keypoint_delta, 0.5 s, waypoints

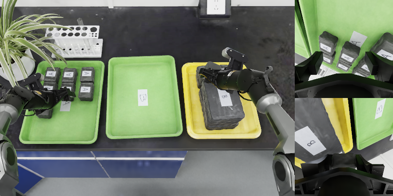R 220 731 467, -24 81 54, -91 -39 17, 53. L -321 805 428, 24 86 45, -90 37 -22, 84. Camera 896, -1 88 48, 100 1 0

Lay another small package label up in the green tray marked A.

R419478487377465485479476490 L591475525638497449549417517
